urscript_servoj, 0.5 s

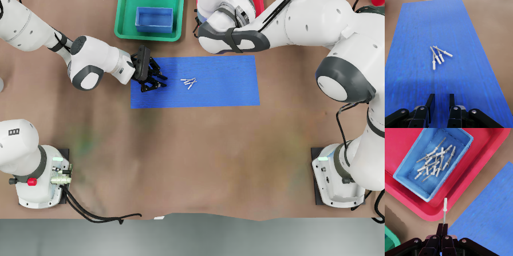R joints 48 28 -2 -109 -2 139 95, 450 -69 100, 5 0 -100, -74 -68 -3, 3. L joints 16 51 -42 -144 46 196 40, 314 104 17, -7 -69 -72, -99 11 0, 24. Camera -158 -23 1257, 23 1 -97, 0 -100 -1
servoj([0.8313, 0.4947, -0.0405, -1.8973, -0.0283, 2.4255, 1.6580]) # right
rq_move(247) # right
servoj([0.2778, 0.8941, -0.7356, -2.5078, 0.8038, 3.4250, 0.6971]) # left
rq_move(185) # left

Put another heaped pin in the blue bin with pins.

servoj([0.7374, 0.5655, -0.0523, -1.7542, 0.0290, 2.3241, 1.6001]) # right
rq_move(255) # right
rq_move(184) # left
